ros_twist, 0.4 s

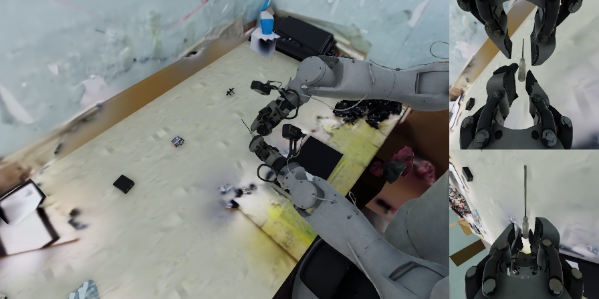R 508 -4 102, 36 57 -74, -30 -68 -67, 29. L 483 23 84, 95 -29 -13, -30 -68 -66, 10. Camera 221 476 754, 39 -43 -81, -75 -66 0

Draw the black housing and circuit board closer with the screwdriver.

right_twist: {linear: {x: -0.033, y: -0.069, z: 0.078}, angular: {x: -0.06, y: -0.07, z: 0.02}}
right_gripper: {position: 0.030}
left_twist: {linear: {x: 0.040, y: 0.039, z: 0.005}, angular: {x: -0.12, y: 0.24, z: 0.07}}
left_gripper: {position: 0.000}
